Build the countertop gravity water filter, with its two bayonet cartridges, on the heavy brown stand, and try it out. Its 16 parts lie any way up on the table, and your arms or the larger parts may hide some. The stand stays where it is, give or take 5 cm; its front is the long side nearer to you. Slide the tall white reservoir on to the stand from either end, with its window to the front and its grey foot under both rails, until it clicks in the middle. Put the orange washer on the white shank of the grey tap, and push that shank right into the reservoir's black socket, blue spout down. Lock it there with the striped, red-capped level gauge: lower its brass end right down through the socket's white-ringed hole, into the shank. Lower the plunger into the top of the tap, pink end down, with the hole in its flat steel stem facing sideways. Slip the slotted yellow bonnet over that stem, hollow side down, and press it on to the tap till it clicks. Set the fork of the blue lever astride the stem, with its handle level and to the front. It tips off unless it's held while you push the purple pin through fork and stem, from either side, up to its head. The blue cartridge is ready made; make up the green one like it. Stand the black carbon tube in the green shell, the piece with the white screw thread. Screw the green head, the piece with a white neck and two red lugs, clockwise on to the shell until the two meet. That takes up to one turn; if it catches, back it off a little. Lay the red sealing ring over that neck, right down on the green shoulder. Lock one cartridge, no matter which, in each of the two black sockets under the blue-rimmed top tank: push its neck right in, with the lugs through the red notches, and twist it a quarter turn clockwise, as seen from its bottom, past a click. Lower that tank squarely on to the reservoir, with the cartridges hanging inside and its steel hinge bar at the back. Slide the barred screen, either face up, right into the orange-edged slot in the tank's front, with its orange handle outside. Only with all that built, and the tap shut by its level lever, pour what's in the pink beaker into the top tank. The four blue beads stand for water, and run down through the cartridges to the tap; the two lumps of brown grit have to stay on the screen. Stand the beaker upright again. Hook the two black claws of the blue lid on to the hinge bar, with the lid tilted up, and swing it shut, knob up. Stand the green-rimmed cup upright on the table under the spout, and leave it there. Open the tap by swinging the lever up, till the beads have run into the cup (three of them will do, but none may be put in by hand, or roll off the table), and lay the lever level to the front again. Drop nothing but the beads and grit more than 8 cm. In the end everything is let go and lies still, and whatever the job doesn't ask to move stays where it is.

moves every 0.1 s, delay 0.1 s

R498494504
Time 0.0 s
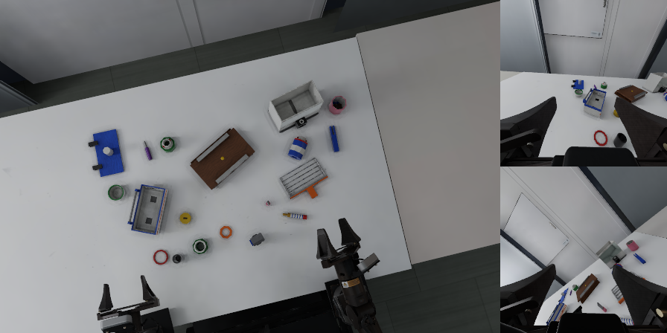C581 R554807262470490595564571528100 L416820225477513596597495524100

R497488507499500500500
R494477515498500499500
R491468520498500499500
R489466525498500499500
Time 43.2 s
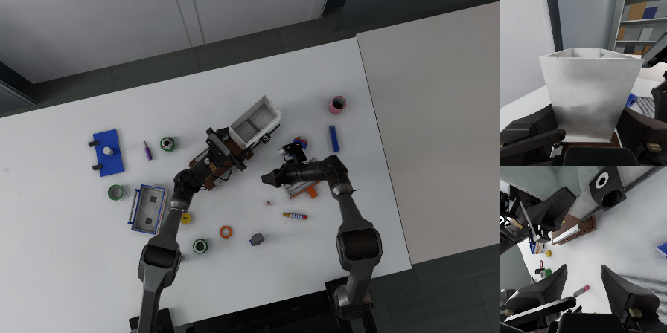C581 R515855300428569501565568535059 L498846332573516567568500427076

R495498498 L501498500
R495498498
R495498498
R495499498
R496498499
R496499499
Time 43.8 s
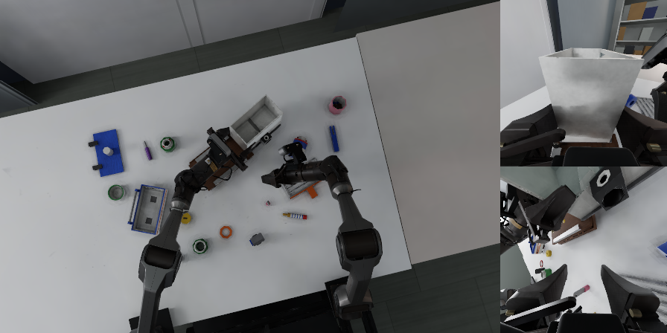C581 R515855299427569501565568535059 L498846332573516567568500427076

R496499499
R496499499
R496499499
R496499499
R497499499
R498499500
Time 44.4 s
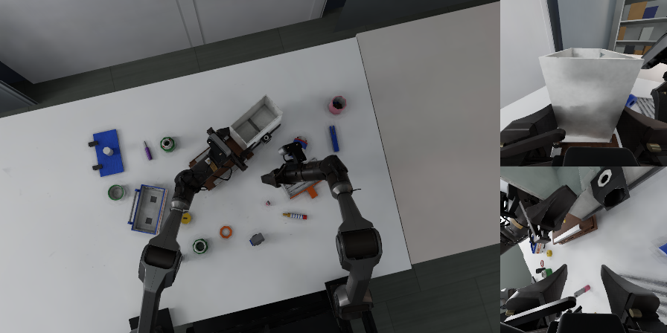C581 R515855299427568500564568535059 L498846332572516567568500427076

hold
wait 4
L500501499
L501502499
L501503498500501500490
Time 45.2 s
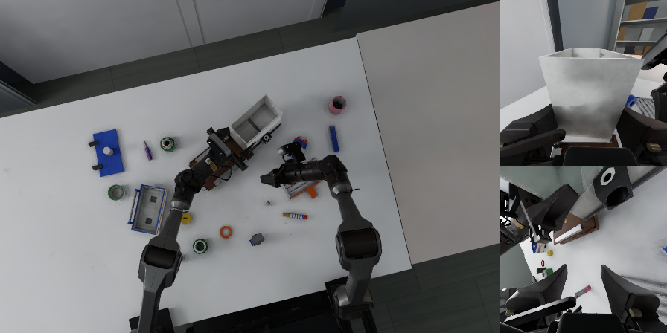C581 R514855299427568500564569535059 L498845332572516567568500427076

L502505497
L502506497
L503506496500502500490
L502506497
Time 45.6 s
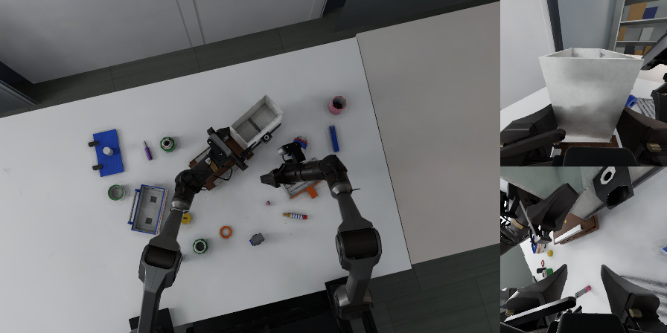C581 R514855299427568500564569535059 L498845332572515567568501427076

L502507497
L502506497
L501506497
L501506497
L502506497
L502506497
L501506497
L501506497
L502506497
L502506497
L501506497
L502506497
L502506497
L502506497
L502506497
L502506497
L501506497
L501506498
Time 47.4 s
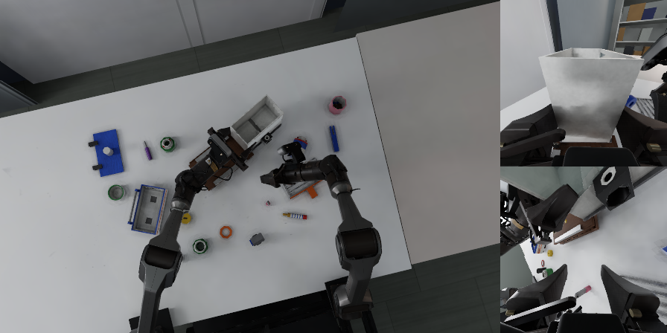C581 R514855299427568500564569535059 L499845331573515567568501426076

L500505499
L500504499
L500504499
L499503499
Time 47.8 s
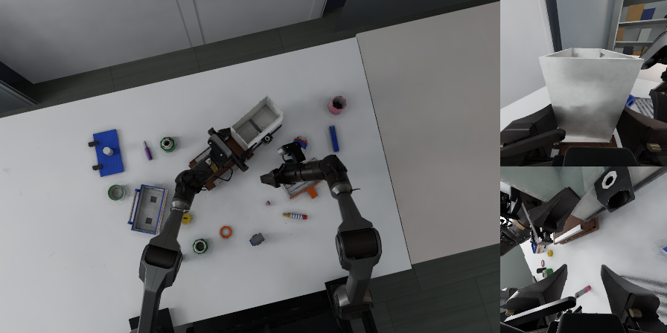C581 R514855299427568500564569535059 L499846331573515566567500426076

L500503499
L500503499
L500504499
L499503499
L499503499
L500503499
L500503499
L500503499
L500503499
L499504499
L499505498
L498506497499501500490
L497507497498502500490
L497507497
L497508497
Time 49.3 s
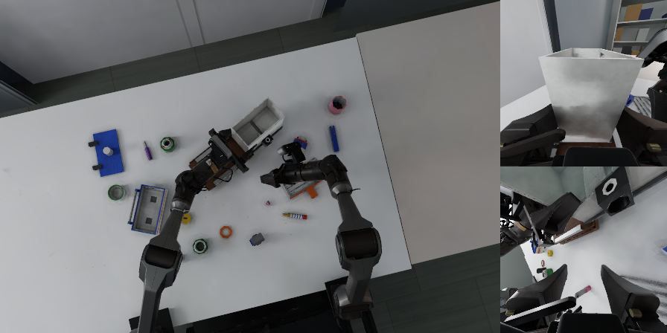C581 R514855299427568500564569535059 L500846330574515565566501425076

L495508498498501500490
L494508498
L494508499
L494508499
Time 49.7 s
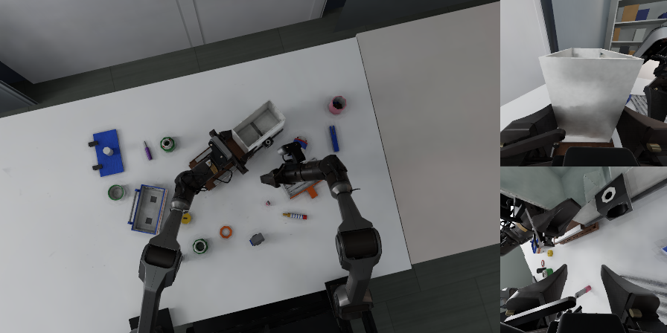C581 R514855299427568500564569535059 L500847329576515564564500423076

L495507500
L495507500
L495507500
L495507500
L495507500
L495507501
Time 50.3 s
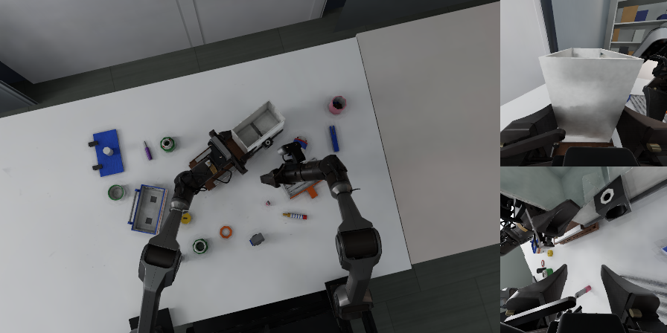C581 R514855299427568500564569535059 L499847329576514563564500423076

L496507501
L496506501
L496507501
L496507501
L496506501
L496506501
L496507501
L496507501
L496506501
L496506501
L496507501
L495507501
L494507502
L493507502
L492507503497499501490
L492507504497498501490
L491507504497498501490
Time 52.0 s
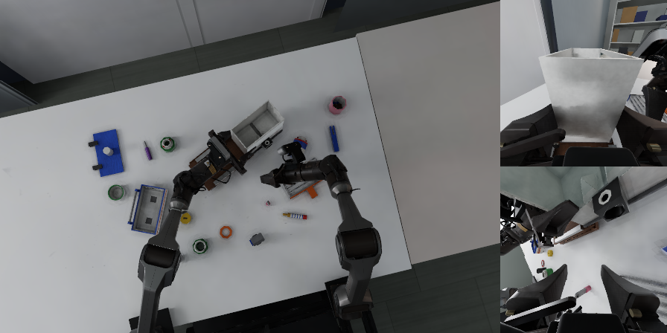C581 R514855299427568500564569535059 L499847329576514563564500423076

L492507504498498501490
L492507505498498501490
L492507505498498501490
L493507504497498501490
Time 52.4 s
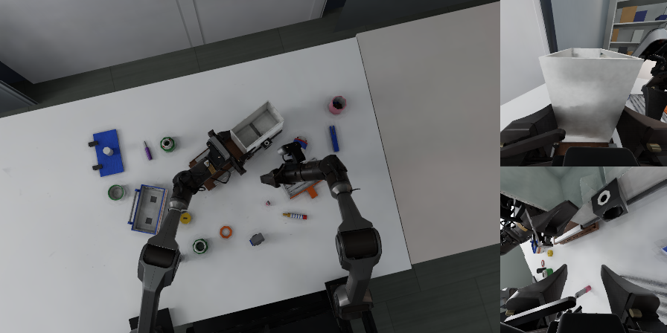C581 R514855299427568500564569535059 L499847329577515563563500423076

L493507504498498501490
L493507505498498501490
L493507505498497501490
L493507504498497501490
L493507504498498501490
L493507504498498501490
L493507505498497501490
L493507505498497501490
L493507504498498501490
L493507504498498501490
L493507505498497501490
L493507505498497501490
L493507504498498501490
L493507505498498501490
L493507505498497501490
L493507504498497501490
L493507504498498501490
L493507505498498501490
L493507505498497501490
L493507505498497501490
L493507505498498501490
L493507504498498501490
L493507505498497501490
L493507505498497501490
L493507505498498501490
L493507505498497501490
L493506505498497501490
L493507504498498501490
L493507505498498501490
L493505505498497501490
L493504505498497501490
L493504505498497501490
L493503505498497501490
L493503505498497501490
L493503505498497501490
L493503505498497501490
L493503505498497501490
L493503504498498501490
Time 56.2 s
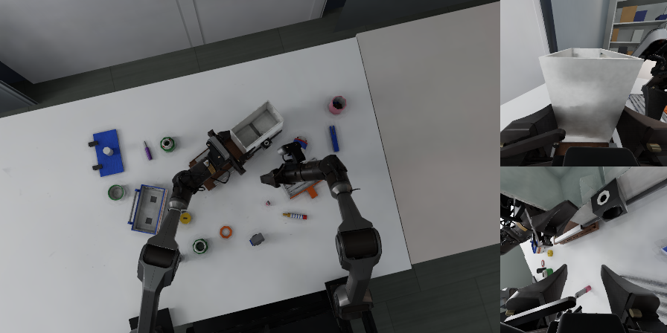C581 R514855299427568500564569535059 L498847329577515563563499423076

L494503504
L496503503
L497503502
L498502502
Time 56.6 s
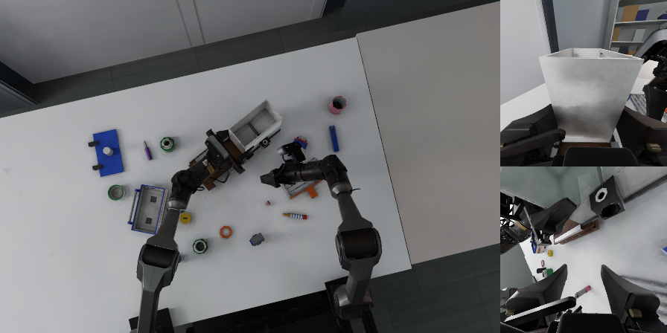C581 R514855299427568500564569535059 L497847329576516563564499423076

L498503502
L497503502
L497503502
L498503502
L498503502
L498503502
L498503502
L497503502
L497503501
L497502501
L496503500
L495503499
L495503498
L496503497
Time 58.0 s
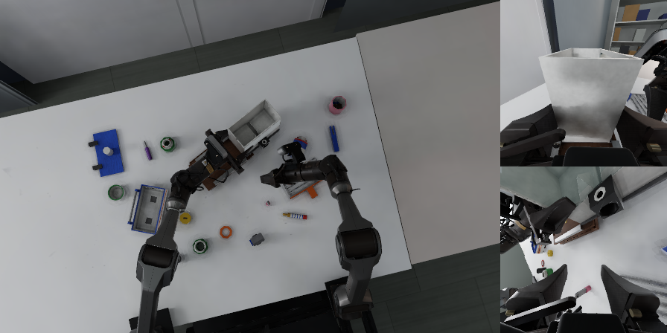C581 R514855299427568500564569535059 L497847329576516563564499423076

L497503496
L496503496
L497503497
L498503498
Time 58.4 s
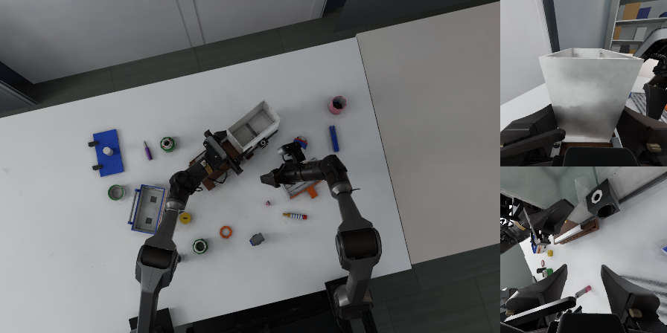C581 R514855299427568500564569535059 L496847329575517564565500424076

L498503498
L498503498
L498503498
L498503498
L498503498
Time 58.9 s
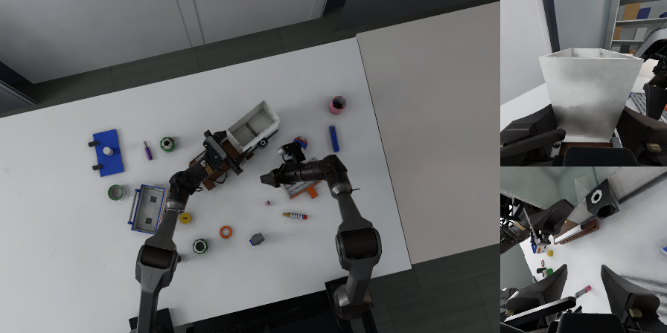C581 R514855299427568500564569535059 L496847329575516564565500424076

L498503499
L499503499
L499502499
L499503499
L499503499
L499502499
L499503499
L499503499
L499503500
L499502500
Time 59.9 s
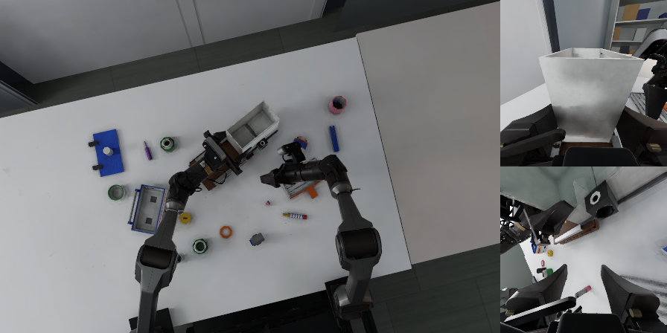C581 R514855299427568500564569535059 L495847328575516564565500424076

L499502500
L498502498
L496503497
L493502494
L491502492
L489502491
L489503492
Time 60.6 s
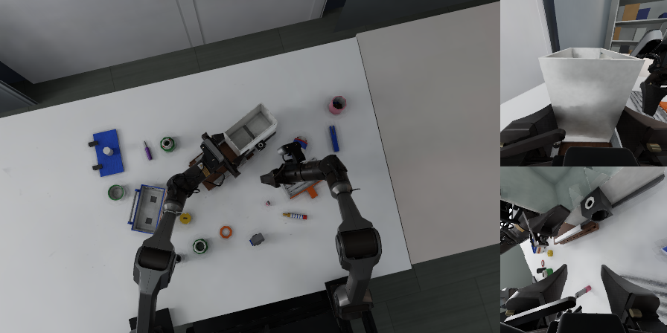C581 R514855299427568500564569535059 L493847326575516564564500424076

L489503492
L490502492
L491502492
L492502493
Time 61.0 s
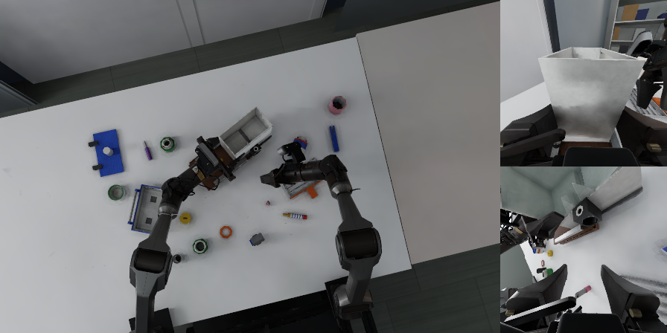C581 R514855299427568500564569535059 L490847324576516563564499423076

L493502495
L494501495
L494501495
L494501495
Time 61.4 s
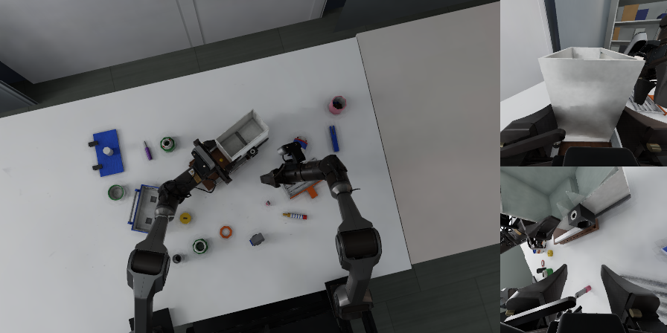C581 R514855299427568500564569535059 L487847322576516563564499423076

L496501496
L498501498
hold
hold
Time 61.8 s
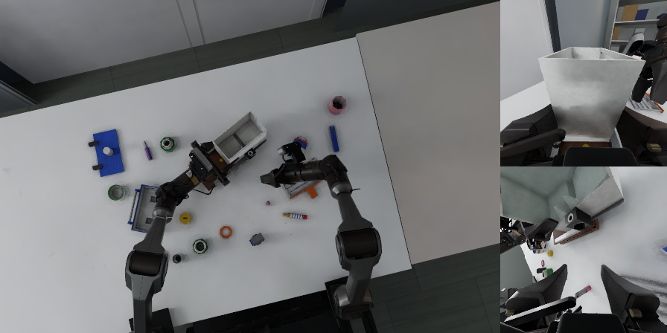C581 R514855299427568500564569535059 L486847320576516563564499423076

hold
L499501499500500500508
L498501498
L496501496
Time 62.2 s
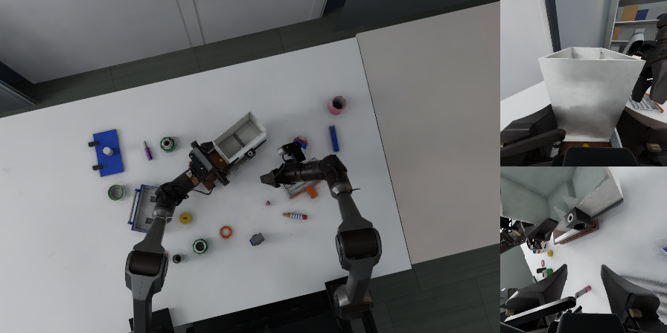C581 R514855299427568500564569535059 L486847320576516563564499423076

L495501495
L493501494
L492501493
L490501491
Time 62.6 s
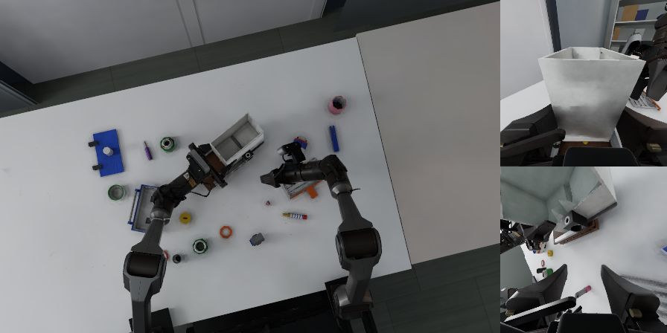C581 R514855299427568500564569535059 L484847319575517563565499424076

L488501489
L487501488
L487501488
L487501488
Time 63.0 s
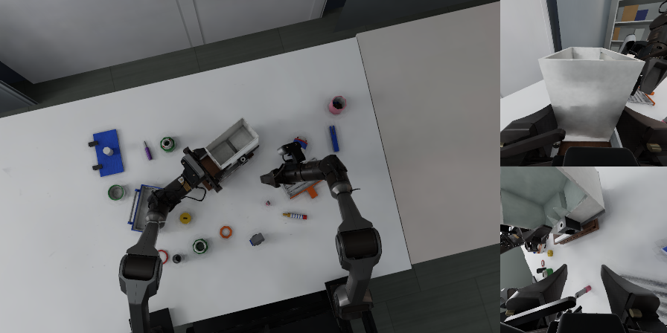C581 R514855299427568500564569535059 L480847315575516564565499424076

L487501488
L487501488
L488501489
L491501490
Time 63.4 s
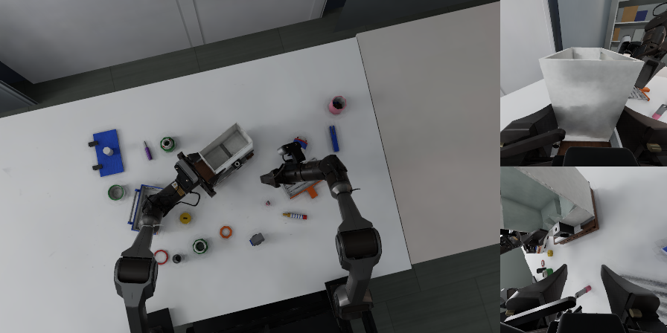C581 R514855299427568500564569535059 L475847312575516564565499424076

L492501492
L494501493
L494501493
L495501494
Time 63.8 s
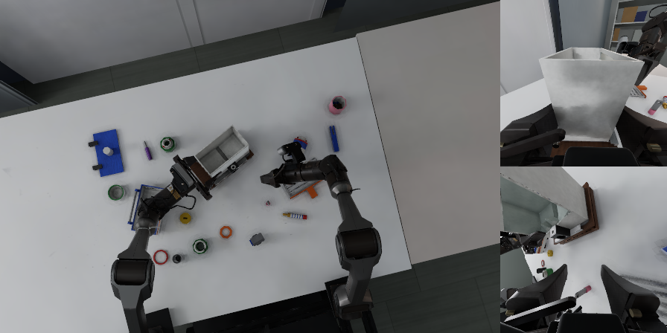C581 R514855299427568500564569535059 L473847309575516564565499424076

L496501494
L496501494
L498501496
L499501497
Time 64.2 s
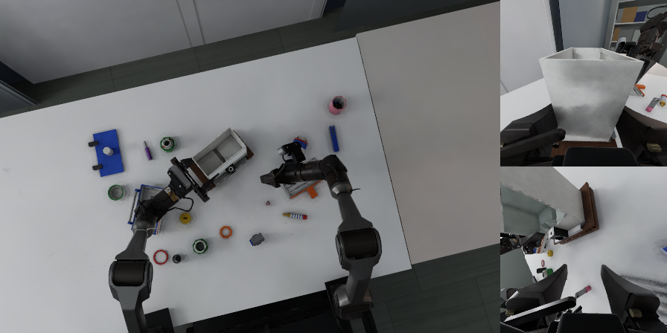C581 R514855299427568500564569535059 L471847308575516564565499424076

L500500498
hold
L501501498
L501501499
L501501499
L501500499
L501500499
L501501499
L501501499
L501500499
L502500499
L501500499499500500522
L501500499499500500522
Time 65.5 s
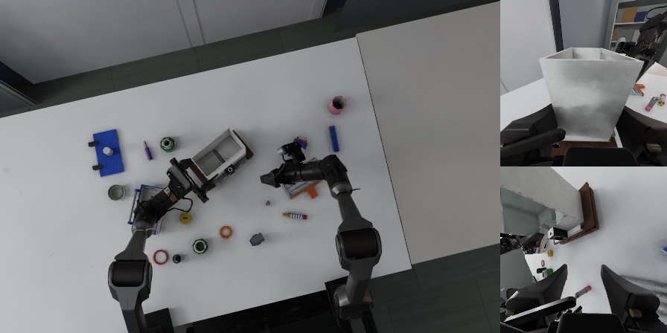C581 R514855299427568500564569535059 L470846308575516564565499424081

L502503498499501501511
L505508496
L507510496498502501500
L507510496498502501500
